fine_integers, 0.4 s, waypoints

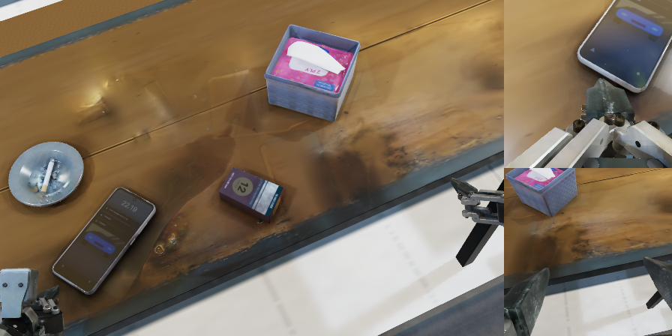R 548 -275 166, 74 28 -61, 34 -94 -1, 85. L 427 325 33, 68 1 -73, 1 -100 0, 0. Camera 131 -10 868, 52 5 -85, 3 -100 -5
54817,-27464,16564,-26434,-4632,-13008,8507,42718,32548,3293,-29223,-197,-11436,0

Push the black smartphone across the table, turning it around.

54814,-27472,16567,-26439,-4639,-13006,8560,42640,32528,2045,-29225,-183,-11428,0
